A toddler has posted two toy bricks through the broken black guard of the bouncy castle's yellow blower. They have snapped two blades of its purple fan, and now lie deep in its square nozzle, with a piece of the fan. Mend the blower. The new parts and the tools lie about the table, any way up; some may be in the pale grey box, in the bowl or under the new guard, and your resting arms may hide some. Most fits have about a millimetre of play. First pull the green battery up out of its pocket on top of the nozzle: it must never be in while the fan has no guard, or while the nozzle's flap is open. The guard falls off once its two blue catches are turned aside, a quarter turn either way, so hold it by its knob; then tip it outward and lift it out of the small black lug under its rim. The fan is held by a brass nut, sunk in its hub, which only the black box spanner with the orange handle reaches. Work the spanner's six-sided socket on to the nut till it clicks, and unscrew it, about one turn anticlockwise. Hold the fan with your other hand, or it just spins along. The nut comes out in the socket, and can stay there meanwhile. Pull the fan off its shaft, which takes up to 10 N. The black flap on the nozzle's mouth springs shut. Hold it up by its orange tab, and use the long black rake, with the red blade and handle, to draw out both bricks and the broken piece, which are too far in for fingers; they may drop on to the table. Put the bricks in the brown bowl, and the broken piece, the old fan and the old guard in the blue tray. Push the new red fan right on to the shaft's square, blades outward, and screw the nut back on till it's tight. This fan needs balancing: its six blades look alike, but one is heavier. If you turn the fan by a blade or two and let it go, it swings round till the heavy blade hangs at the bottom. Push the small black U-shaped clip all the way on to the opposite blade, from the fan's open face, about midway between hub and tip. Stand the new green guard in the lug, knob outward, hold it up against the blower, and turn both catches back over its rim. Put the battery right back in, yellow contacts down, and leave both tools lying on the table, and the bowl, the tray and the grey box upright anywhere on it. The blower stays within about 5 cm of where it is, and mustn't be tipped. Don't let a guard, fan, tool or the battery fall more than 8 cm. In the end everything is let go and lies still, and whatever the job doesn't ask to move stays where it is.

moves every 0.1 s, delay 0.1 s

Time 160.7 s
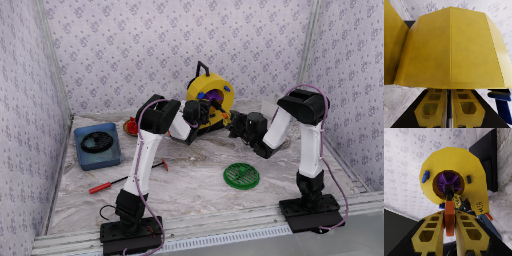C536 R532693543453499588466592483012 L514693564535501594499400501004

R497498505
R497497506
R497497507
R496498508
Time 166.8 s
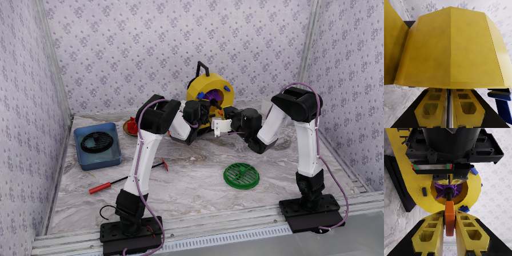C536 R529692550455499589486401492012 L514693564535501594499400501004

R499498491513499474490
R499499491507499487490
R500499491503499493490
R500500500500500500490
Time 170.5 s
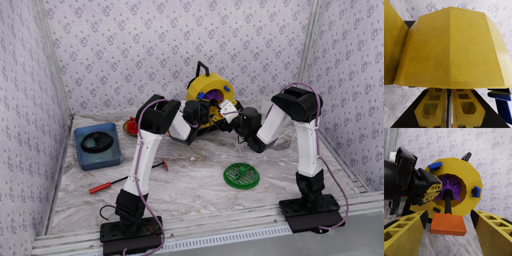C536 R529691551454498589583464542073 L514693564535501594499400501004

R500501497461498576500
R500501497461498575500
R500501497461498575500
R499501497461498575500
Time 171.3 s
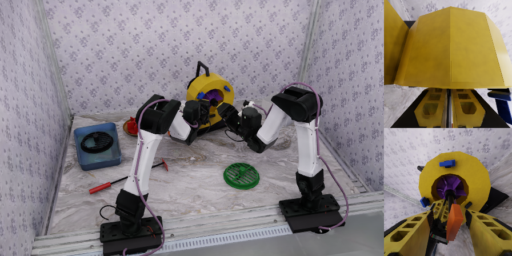C536 R529691551454498589543587524034 L514693564535501594499400501004

R499502496494500510465
R499502496496500505475
R500502497497500503488
R500501497497500503488
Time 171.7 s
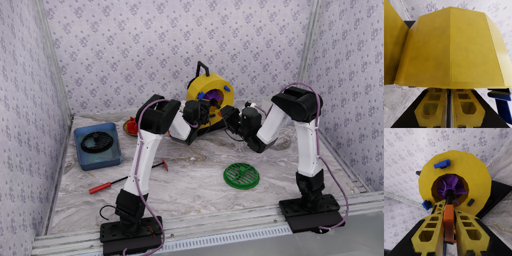C536 R529691551454498589537590521013 L514693564535501594499400501004

R499501496498500502488
R499501496508501482490
R499501496518501461490
R499501496527502444490
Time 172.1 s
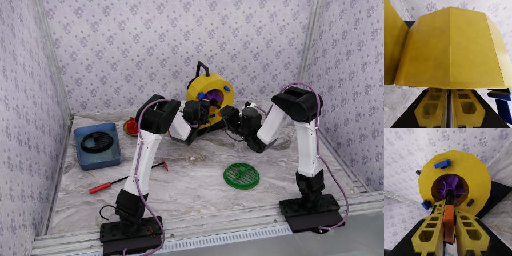C536 R529691551454498589546585526013 L514693564535501594499400501004

R500501496532503435490
R500501497534503430490
R500501497535503427490
R500501497536503426490
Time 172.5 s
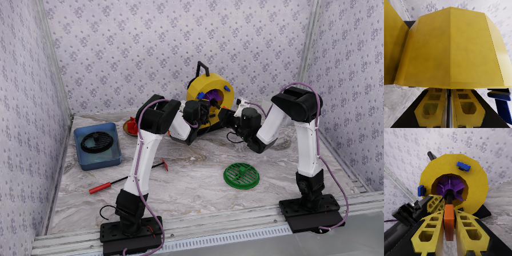C536 R528691550454498589584531544013 L514693564535500594499400501004

R500501498537503425490
R500500498537503424490
R500500498537503424490
R500500499537503425490
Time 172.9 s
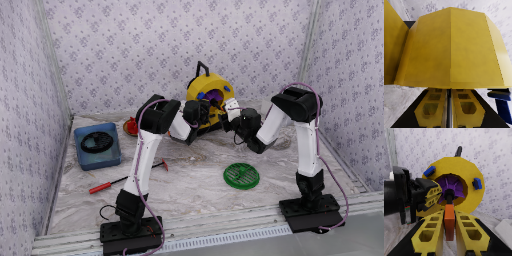C536 R528692550454499589580455541012 L514693564535501594499400501004

R500499499537503425490
R500499499537503425490
R500499500537503425490
R501498500537503426490
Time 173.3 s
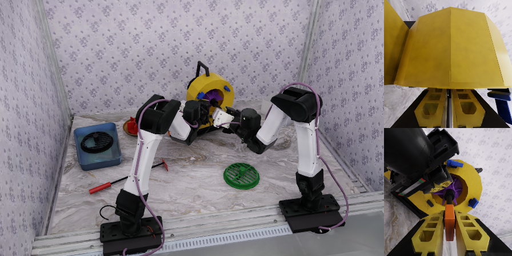C536 R528692550454499589536408518012 L514693564535501594499400501004

R501498500537502426490
R500498500527502447490
R500497500517501468490
R500497500509501484490
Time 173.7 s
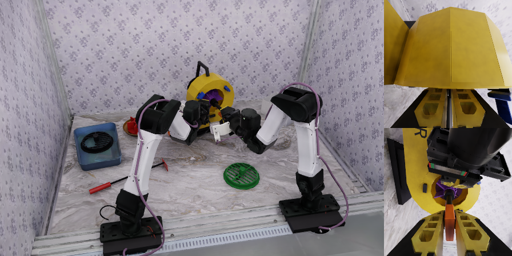C536 R528693550455500589470406485012 L514693564535501594499400501004

R500497500504500493490
R500497500502500497490
R500497500
R500497500
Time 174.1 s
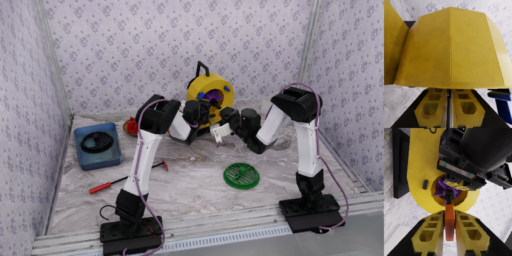C536 R528693550455500589464408482012 L514693564535501594499400501004

R500497500
R500497500
R500497500
R500497500
R500497500
R500497500
R500497500500500500540
R500497500500500500540
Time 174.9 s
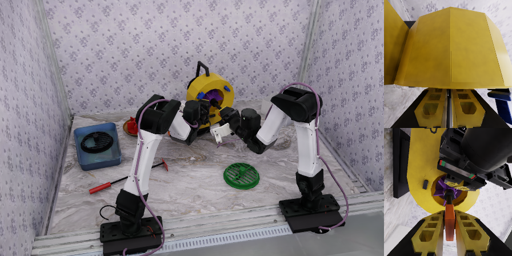C536 R528693550455500589464409482018 L514693564535501594499400501004

R500498499500500500540
R501500498500500500523
R501501498500500500517
R501501498500500500506
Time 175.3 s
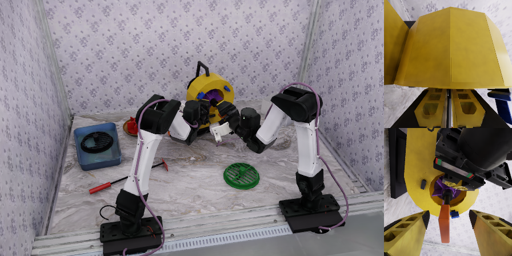C536 R528692550455499589465408481073 L514693564535501594499400501004

R501501498
R501501498
R501501498
R501501498490499520500
R501501498480499540500
R501501498471498557500
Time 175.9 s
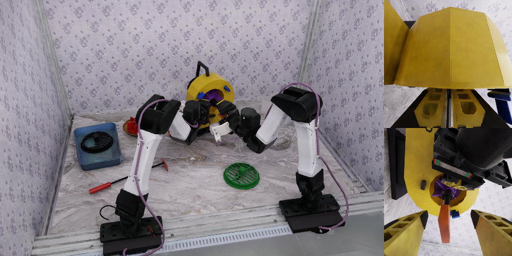C536 R528692550455499589475404487073 L514693564535501594499400501004

R501501498466498567500
R501501498464498571500
R501501498463498574500
R501501498462498575500
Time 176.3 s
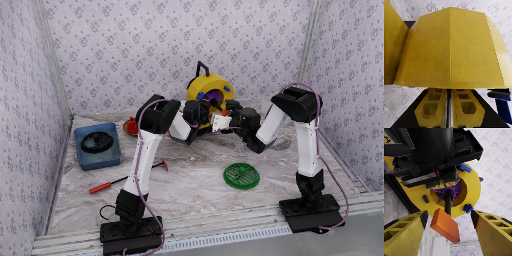C536 R528692550454499589536409518073 L514693564535501594499400501004

R501500498462498576500
R501500498462498576500
R502500498462498576500
R502500498462498576500
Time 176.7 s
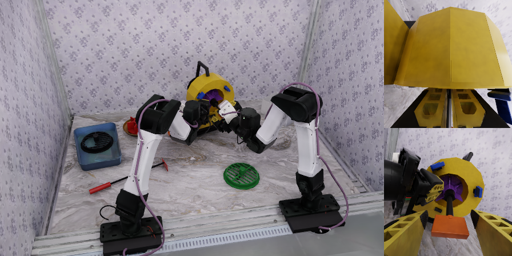C536 R528692550454499589583464542073 L514693564535501594499400501004

R502500498462498575500
R502500498462498575500
R502500498462498575500
R502500498462498575500
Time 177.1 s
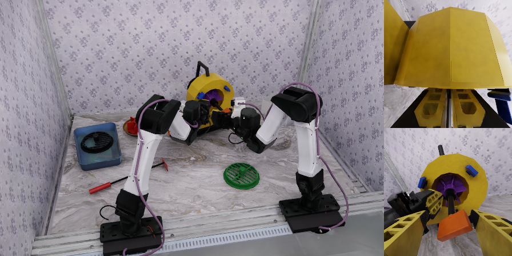C536 R528692550454499589581541542073 L514693564535501594499400501004

R502500498462498575500
R502500498472498555460
R502500498482499535460
R502500498490499518460
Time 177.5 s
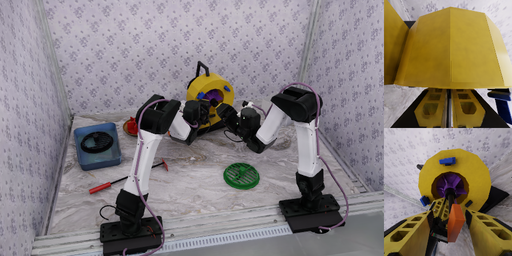C536 R528692550454499589543587523034 L514693564535501594499400501004

R502500498495500510465
R502500498497500505475
R502500498498500503488
R502500498499500502488
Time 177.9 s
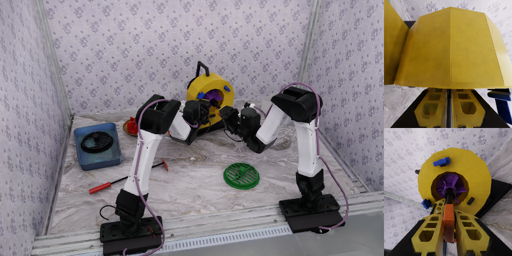C536 R528692550454499589537591520012 L514693564535501594499400501004

R502500498499500502488
R502500498509500482490
R502500498519501462490
R502500498528502444490
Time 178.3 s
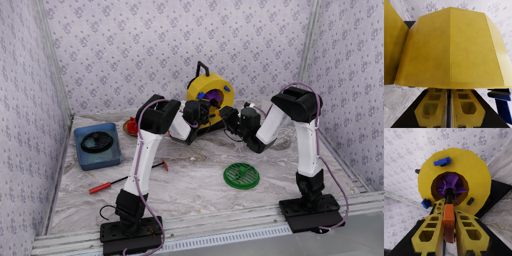C536 R528692550454499589547585525012 L514693564535501594499400501004

R502500498532502435490
R502500498535502430490
R502499498536502428490
R502499498537502427490
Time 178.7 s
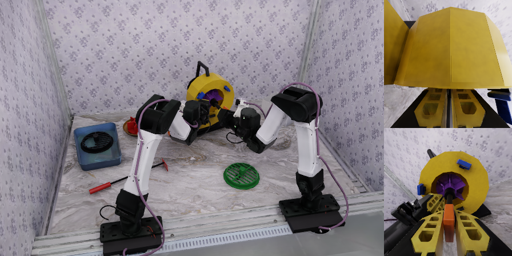C536 R528692550454500589584531544012 L514693564535501594499400501004

R502498498537502427490
R502498498537502427490
R502498498537502427490
R505497491527501447490
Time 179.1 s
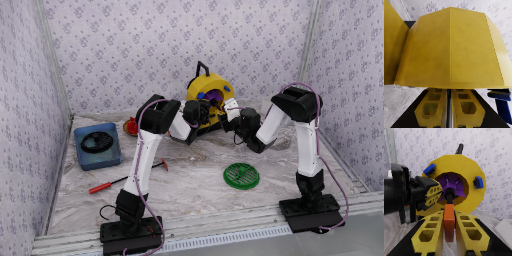C536 R528692550454500589579455541012 L514693564535501594499400501004

R508497484518501467490
R512498475510500483490
R514498471506500492490
R513497474503501496490
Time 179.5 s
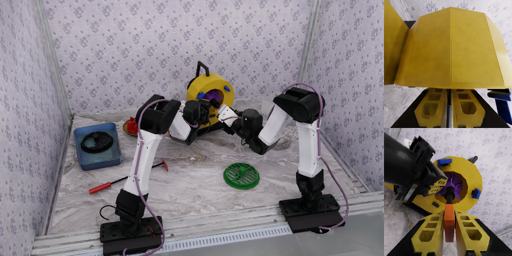C536 R531693546454501589563430533012 L514693564535501594499400501004

R511497478
R510494481503501501490
R510493483503502502490
R509492485503502502490
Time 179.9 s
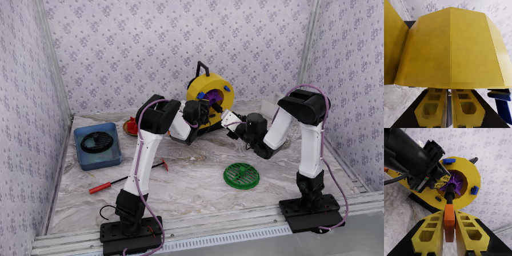C536 R533695541453503588560428534012 L514693564535501594499400501004

R508487486504502503490
R508485487504502504490
R509486486504502504490
R508489487504501504490
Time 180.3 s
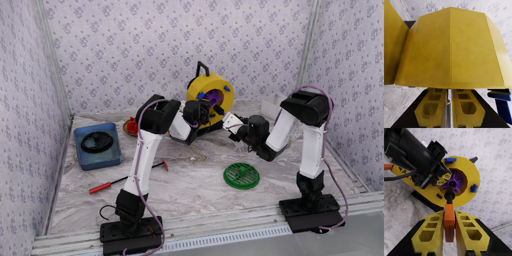C536 R534694538454504589560427534012 L514693564535501594499400501004

R507490490503501504490
R505488493504501504490
R504486494504501504490
R504487494504501504490
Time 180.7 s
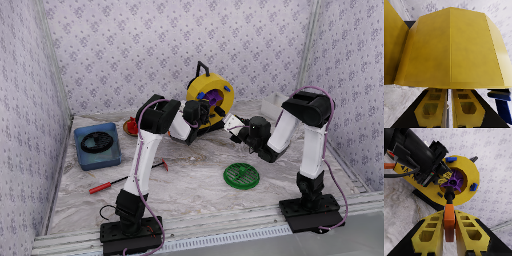C536 R535695537454504588559427535012 L514693564535501594499400501004

R504487494504501504490
R504488494504501504490
R504489494504501504490
R504489494504501504490
R504488494504501504490
R504489494504501504490
R504489494504501504490
R504489494504501504490
R504489494504501504490
R504489494504501504490
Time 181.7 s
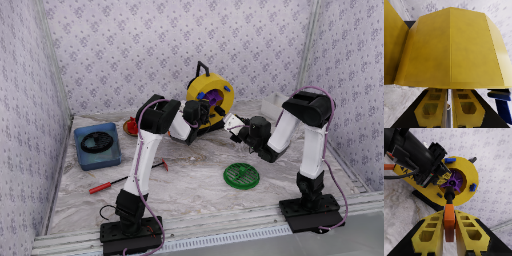C536 R535695537454504589560427534012 L514693564535501594499400501004

R503489495503501503490
R502489497503501503490
R502491499502501502490
R501496500
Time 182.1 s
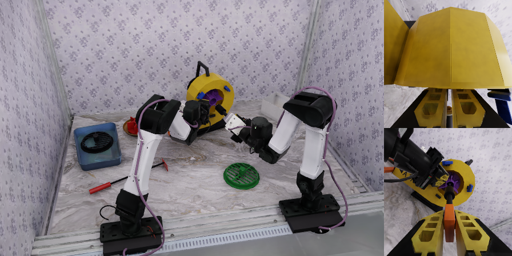C536 R536692536454500589562428532012 L514693564535501594499400501004

hold
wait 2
L500500500500500500514
L500500500500500500508
L500498500500500500505
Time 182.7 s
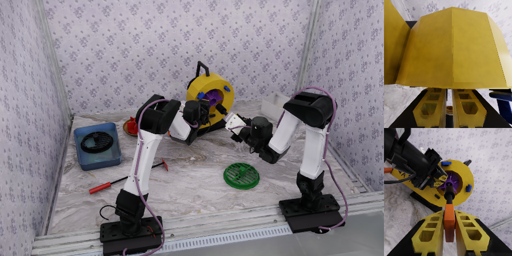C536 R536692536455500589562428532012 L514695564535503594500400504014

L500492500503500499500
L500491500503500498500
L500491500503500498500
L500491500503500498500
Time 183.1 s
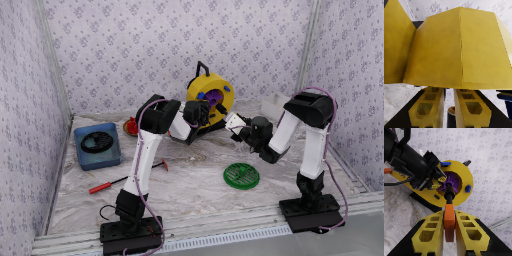C536 R536692536455500589562428531012 L514695564535504594500400504012

R509502498493500497490 L500491500503500498500
R517503495486500493490 L500491500503500499500
R524507493479500490490 L500492499503500499500
R526521494473500487490 L500492500503500499500
R525539495466499483490 L500492499503500498500
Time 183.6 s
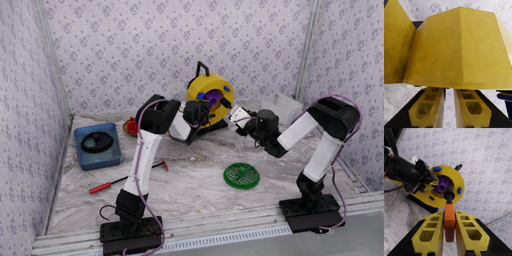C536 R543682533456504590562429533012 L514695564535504594500400504012

R523545495463498482490 L500492499503500498500
R523540492463498483490 L500492500503500498500
R524534489464498485490 L500492499503500499500
R524531486464498486490 L501492499503500499500
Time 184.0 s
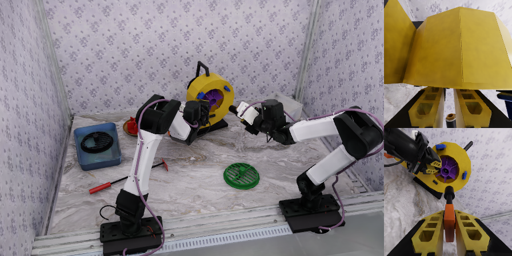C536 R550688534460534585552431551012 L514695564535504594500400504012

R525528484465498486490 L500492499503500499500
R527525482465499487490 L500491500503500498500
R527522480466498487490 L500492499503500498500
R528521479466498487490 L501491499503500498500
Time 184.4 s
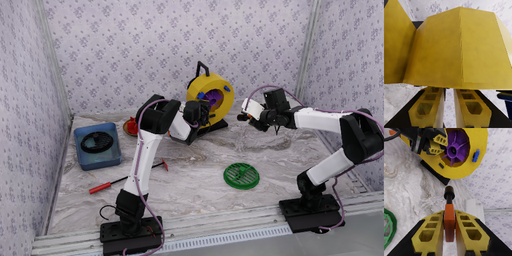C536 R559690532467558574546441566012 L514695564535504594500400504012

R527524478465497486490 L501491499503500499500
R528526476464497486490 L500491500503500499500
R528525474464497487490 L500491500503500499500
R529522473465498487490 L500492499503500498500
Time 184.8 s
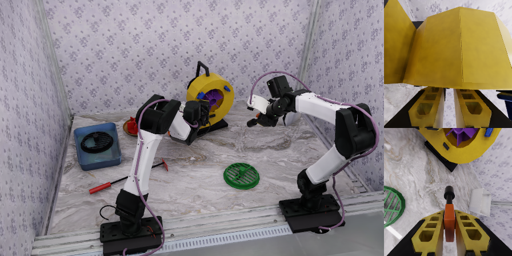C536 R566691531475575560541452577012 L514695564535504594500400504012

R529520472465498488490 L501492499503500498500
R529518471464498488490 L501491499503500498500
R529517470464498489490 L500492499503500499500
R520515471470498492490 L500492500503500499500
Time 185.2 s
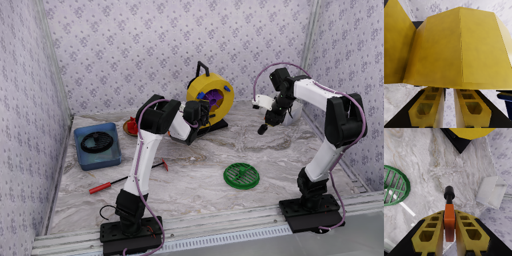C536 R575694530487591539537468587012 L514695564535504594500400504012

R519514469471498493490 L500491500503500499500
R519512469472499493490 L500492499503500498500
R520510473473500493490 L501492499503500498500
R516510475477500495490 L501492499503500498500
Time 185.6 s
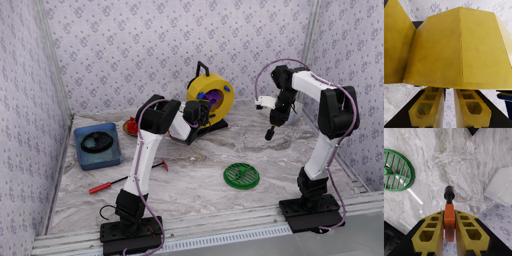C536 R580695528492597524534480592012 L514695564535504594500400504012

R515509474478500495490 L501491499503500499500
R515508474478500495490 L500492500503500499500
R516507475478501494490 L500491500503500499500
R517508475478501494490 L500492500503500498500
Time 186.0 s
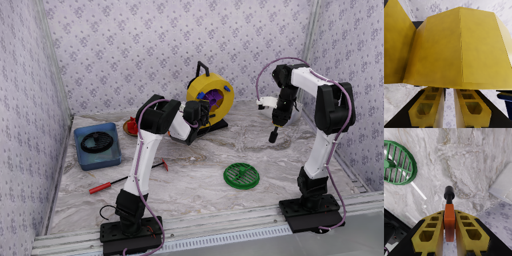C536 R582696527495598517533486593012 L514695564535504594500400504012

R517508474477501494490 L501492499503500498500
R516507474478501495490 L501491499503500498500
R513506475480501496490 L501492499503500499500
R510505475482501497490 L500492500503500499500
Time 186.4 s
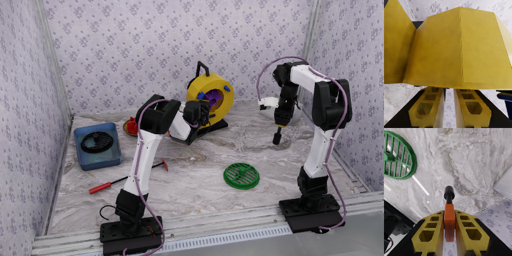C536 R585696527499599511533490594012 L514695564535504594500400504012

R508504476484501497490 L500492500503500499500
R507504477484501498490 L500492500503500498500
R507505477485501498490 L501492499503500498500
R506505477485501498490 L500492499503500498500
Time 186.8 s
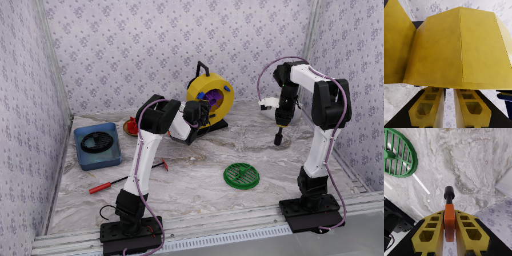C536 R586696526500600509533491594012 L514695564535504594500400504012

R506505477485501498490 L500491500503500499500
R506505477485501498490 L500491500503500499500
R506505477485501498490 L501491499503500499500
R506505477485501498490 L501492499503500498500
R506505478486501498490 L500492499503500498500
R505503480488501499490 L500492500503500498500
R504501482490501499490 L500491500503500499500
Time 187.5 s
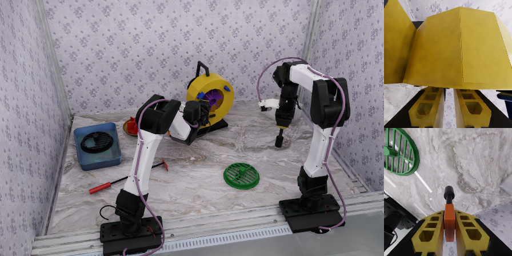C536 R586698525501600503533496594012 L514695564535504594500400504012

R503500483491501499490 L501492499503500499500
R503500484492500500490 L501491499503500499500
R503500484492500500490 L500492500503500498500
R502500484492500500490 L500492500503500498500
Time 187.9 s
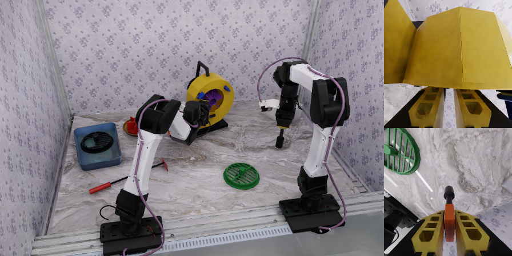C536 R587697525501600503533497594012 L514695564535504594500400504012

R502500484492501500490 L500492500503500498500
R501500484492501500490 L501492499503500499500
R501501484492501500490 L501491499503500499500
R501501484492501500490 L500492500503500499500
R501501484492501500490 L500492500503500498500
R501501484492501500490 L500492500503500498500
R501501484492501500490 L501491499503500499500
R501501485493501500490 L500492499503500499500
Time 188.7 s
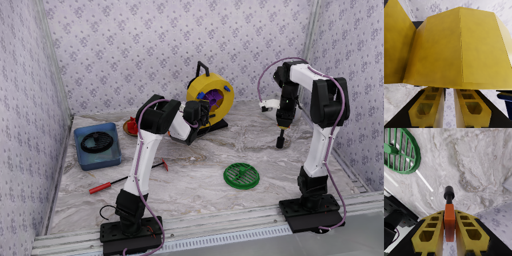C536 R587697524501600501533498594012 L514695564535504594500400504012

R501509489495500500490 L500492500503500499500
R500517492496500500490 L500491500503500498500
R500517494 L500491500503500498500
R499522495 L501492499503500499500
